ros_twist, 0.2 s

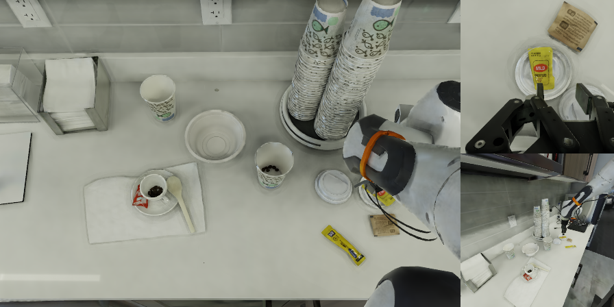R 580 -127 78, 0 -1 -100, -68 73 -1, 47. Camera 204 157 893, 44 7 -89, 14 -99 -1

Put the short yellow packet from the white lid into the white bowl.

twist: {linear: {x: 0.008, y: -0.020, z: -0.064}, angular: {x: 0.02, y: 0.00, z: 0.20}}
gripper: {position: 0.047}
